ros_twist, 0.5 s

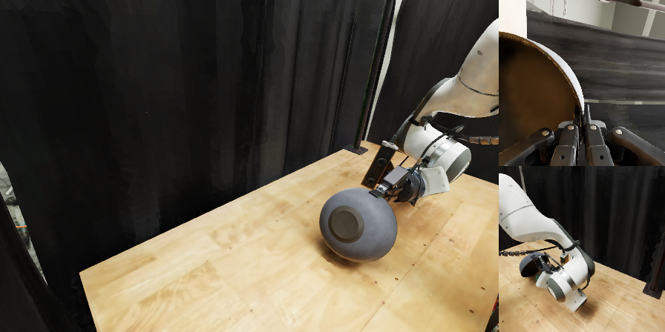R 483 62 153, -1 98 20, -11 -20 97, 5. Camera 262 568 481, 71 -52 -48, -58 -82 2

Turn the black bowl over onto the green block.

twist: {linear: {x: 0.003, y: -0.005, z: -0.022}, angular: {x: 0.04, y: 0.07, z: -0.08}}
gripper: {position: 0.000}
